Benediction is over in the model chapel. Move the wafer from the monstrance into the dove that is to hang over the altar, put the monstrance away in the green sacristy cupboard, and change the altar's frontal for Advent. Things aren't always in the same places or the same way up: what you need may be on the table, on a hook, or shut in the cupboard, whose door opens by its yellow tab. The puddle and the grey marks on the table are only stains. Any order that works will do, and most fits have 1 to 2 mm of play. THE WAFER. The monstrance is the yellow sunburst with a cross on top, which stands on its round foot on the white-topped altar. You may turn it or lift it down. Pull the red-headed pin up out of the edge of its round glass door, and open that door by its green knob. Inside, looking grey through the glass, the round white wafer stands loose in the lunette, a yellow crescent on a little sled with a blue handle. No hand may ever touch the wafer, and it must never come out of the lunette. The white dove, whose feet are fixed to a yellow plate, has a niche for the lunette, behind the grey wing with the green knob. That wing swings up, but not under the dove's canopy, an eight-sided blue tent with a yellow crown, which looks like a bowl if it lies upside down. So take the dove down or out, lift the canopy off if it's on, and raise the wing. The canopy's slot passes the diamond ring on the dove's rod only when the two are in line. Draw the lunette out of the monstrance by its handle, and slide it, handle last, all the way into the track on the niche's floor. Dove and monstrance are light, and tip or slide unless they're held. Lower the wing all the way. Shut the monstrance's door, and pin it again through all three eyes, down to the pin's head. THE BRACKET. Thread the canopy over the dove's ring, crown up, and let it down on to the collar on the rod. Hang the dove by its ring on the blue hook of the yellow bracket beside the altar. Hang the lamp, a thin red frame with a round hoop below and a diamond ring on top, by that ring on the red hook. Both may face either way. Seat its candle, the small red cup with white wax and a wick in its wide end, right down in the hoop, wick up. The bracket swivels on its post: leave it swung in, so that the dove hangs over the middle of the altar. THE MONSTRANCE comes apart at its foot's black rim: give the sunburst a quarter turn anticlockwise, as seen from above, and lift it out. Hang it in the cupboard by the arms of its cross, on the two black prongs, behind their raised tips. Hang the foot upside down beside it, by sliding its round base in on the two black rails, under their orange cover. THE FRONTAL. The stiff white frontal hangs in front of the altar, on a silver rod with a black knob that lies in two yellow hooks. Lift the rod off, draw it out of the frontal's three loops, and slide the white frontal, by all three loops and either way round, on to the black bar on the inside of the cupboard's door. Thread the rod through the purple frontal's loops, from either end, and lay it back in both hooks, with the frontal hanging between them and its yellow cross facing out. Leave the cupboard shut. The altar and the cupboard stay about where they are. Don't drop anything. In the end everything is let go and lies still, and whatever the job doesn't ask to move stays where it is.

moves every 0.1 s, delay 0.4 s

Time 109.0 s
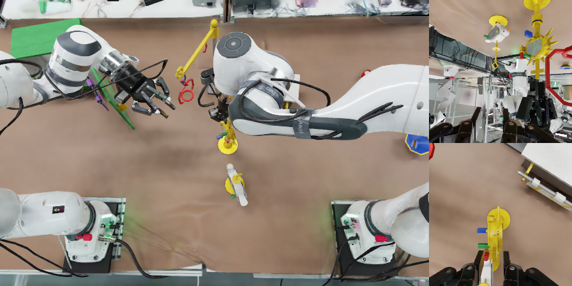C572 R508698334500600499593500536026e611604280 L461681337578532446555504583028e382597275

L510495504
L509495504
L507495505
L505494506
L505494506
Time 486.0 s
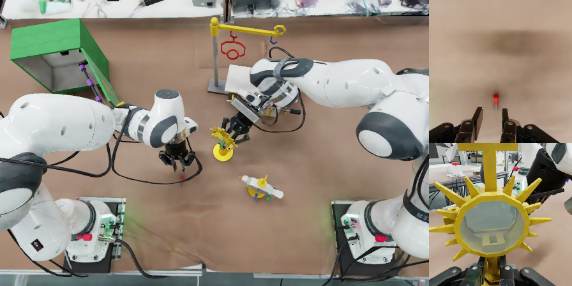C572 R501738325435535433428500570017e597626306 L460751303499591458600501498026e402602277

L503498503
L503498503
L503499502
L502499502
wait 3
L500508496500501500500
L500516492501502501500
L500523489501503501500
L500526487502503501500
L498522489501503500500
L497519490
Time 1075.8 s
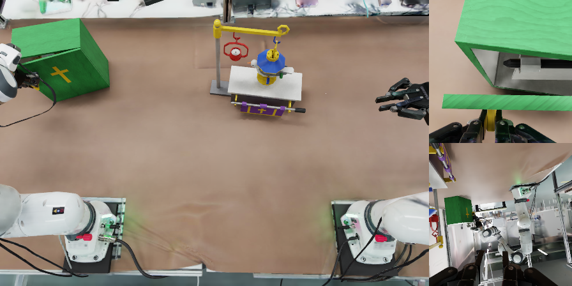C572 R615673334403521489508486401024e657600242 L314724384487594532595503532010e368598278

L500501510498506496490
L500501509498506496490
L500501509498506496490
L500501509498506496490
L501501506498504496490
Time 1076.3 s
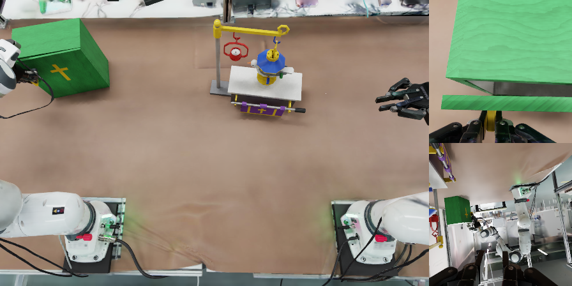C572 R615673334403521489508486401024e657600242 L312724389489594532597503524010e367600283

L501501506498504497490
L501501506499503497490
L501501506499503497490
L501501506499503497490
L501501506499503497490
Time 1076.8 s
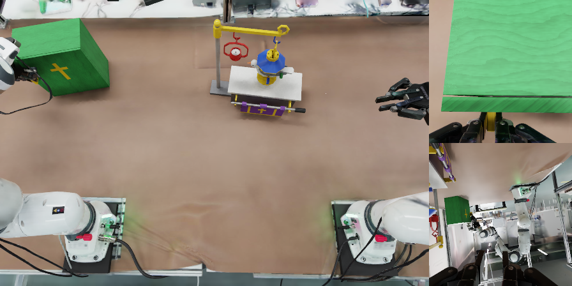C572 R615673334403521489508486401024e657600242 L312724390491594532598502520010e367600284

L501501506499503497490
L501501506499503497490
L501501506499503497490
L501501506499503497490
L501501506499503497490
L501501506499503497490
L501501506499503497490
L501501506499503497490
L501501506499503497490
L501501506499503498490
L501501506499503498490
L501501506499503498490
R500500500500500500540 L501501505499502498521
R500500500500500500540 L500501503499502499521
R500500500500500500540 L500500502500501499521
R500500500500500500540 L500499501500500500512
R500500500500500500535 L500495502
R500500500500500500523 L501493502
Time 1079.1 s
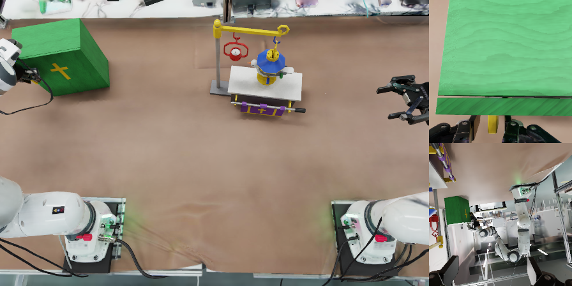C572 R615673334403521489508486401085e657600242 L311726390491595531598503520032e367601286

L508459486
L511459478500500496540
L514462471500500496540
L516469466500500496540
L517475464500500496539
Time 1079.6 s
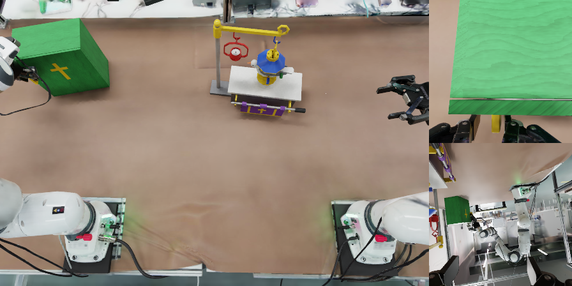C572 R615673334403521489508486401085e657600242 L310722390488594531598506520032e367600283

L516480466500500496526
L514484473500500496513
L513486476500500496500
L512487479499501496500
L512488479499501496500
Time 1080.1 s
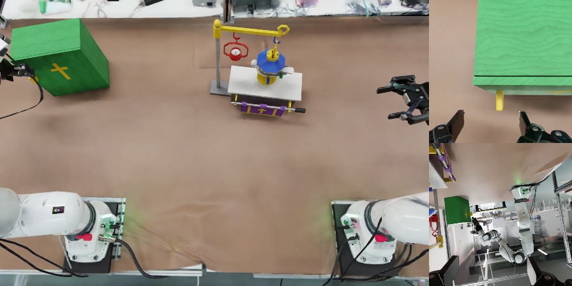C572 R615673334403521489508486401085e657600242 L311713385488594532598506520078e367597273

L511487480499500497500
L511486479500500497500
L511486479500500497500
L512487481500500496500
L511488483500500496500
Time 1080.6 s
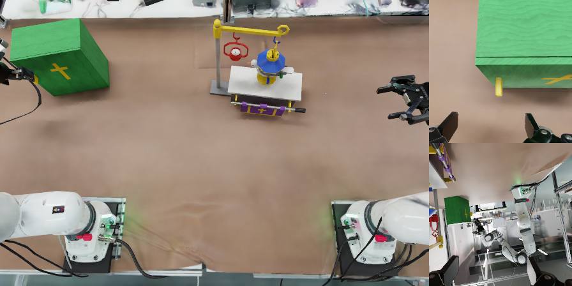C572 R615673334403521489508486401085e657600242 L312711380489594532598505520085e368596266

L511490486499500496500
L510491488499500497500
L510491489499501497500
L509491490499500497500
L510491490499500497500
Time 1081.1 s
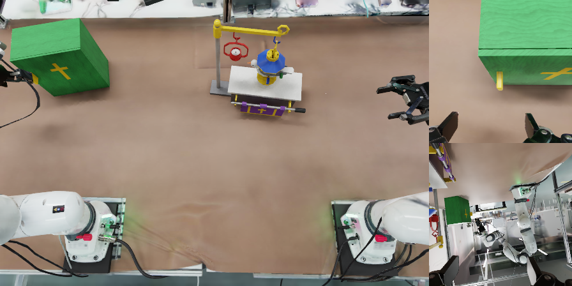C572 R615673334403521489508486401085e657600242 L313709377489594532598505520085e368596263

L509491490500500497500
L510491490500501496500
L510491490500501496500
L510491490500501496500
L510491490500501496500
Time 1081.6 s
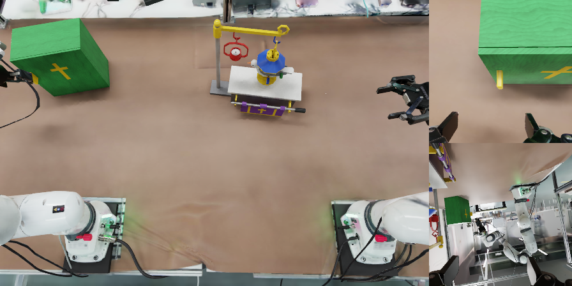C572 R615673334403521489508486401085e657600242 L313709377488594532598505520085e368595262

L510491490500501496500
L510491490500501496500
L509491491500501497500
L507493494
L506496497
L504500500
L503502501
L502502502
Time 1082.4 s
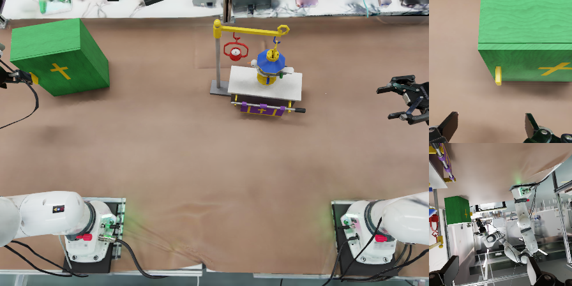C572 R615673334403520489508486401085e657600242 L314708374490595531598503520085e369595260

L501501502
L501501502
L501501502
L501501502
L501501502
L501501502
L501501502
L501501502
L501501502
L501501502
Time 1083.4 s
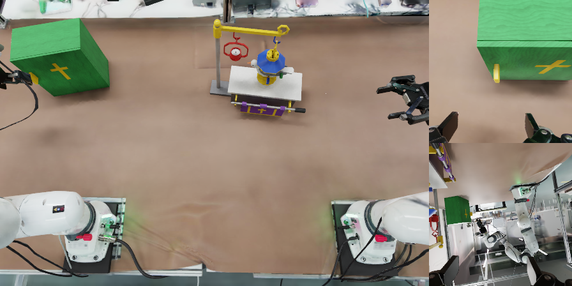C572 R615673334403520489508486401085e657600242 L315707373491595531598503520085e369595258

L500501502
hold
hold
hold
hold
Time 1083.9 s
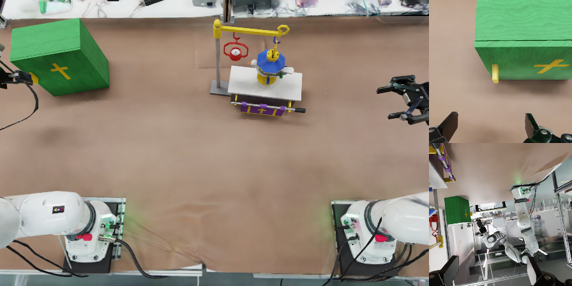C572 R615673334403520489508486401085e657600242 L315707374491595531598503519085e369595258

hold
hold
hold
hold
hold
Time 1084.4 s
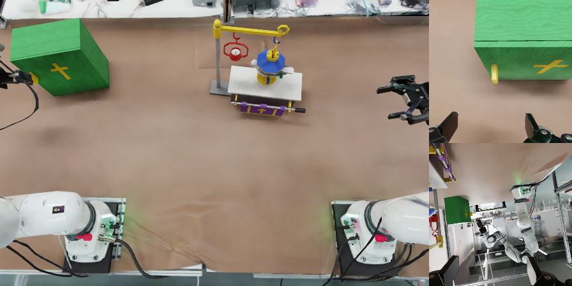C572 R615673334403520489508486401085e657600242 L316707374492595532598502519085e369595258

done
